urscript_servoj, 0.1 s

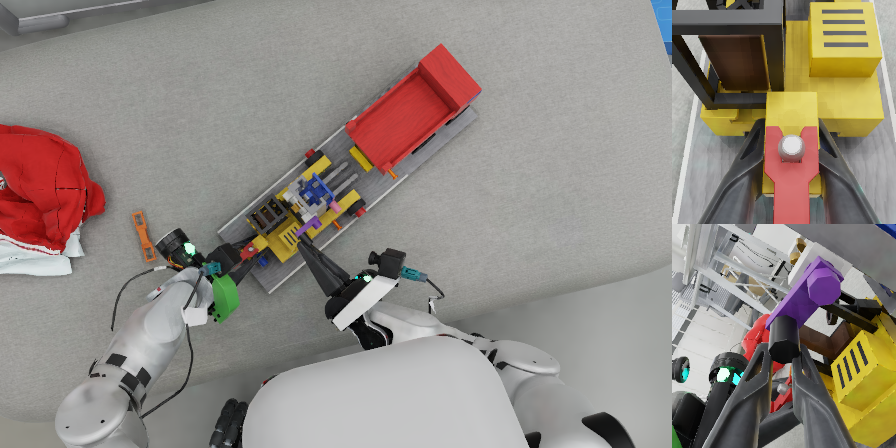R joints -20 -11 62 16 80 4 -38, 262 23 95, 89 46 1, 23 -43 -87, 10. L joints -49 42 -84 22 -45 -18 -13, 282 95 49, 40 -77 -50, -89 -46 0, 18. Camera 204 9 1023, 9 -3 -100, -22 -97 1
servoj([-0.3534, -0.1893, 1.0852, 0.2747, 1.3999, 0.0746, -0.6626]) # right
rq_move(192) # right
servoj([-0.8569, 0.7265, -1.4675, 0.3761, -0.7928, -0.3155, -0.2240]) # left
rq_move(144) # left

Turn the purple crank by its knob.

servoj([-0.3554, -0.1796, 1.0870, 0.3032, 1.3955, 0.0923, -0.6714]) # right
rq_move(255) # right
rq_move(255) # left
